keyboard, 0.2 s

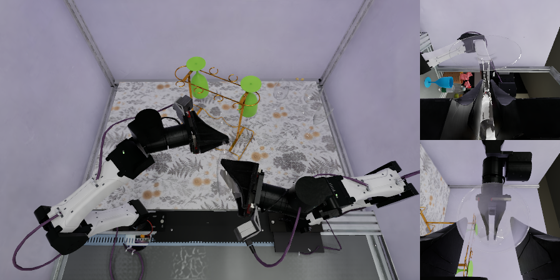R 31 514 211, -96 1 27, -2 -100 0, 64. L 30 509 303, 96 2 26, 2 -100 1, 10. Camera 940, -1 86 50, 100 1 0

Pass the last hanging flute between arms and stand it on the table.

R> x1 L> f1 x10
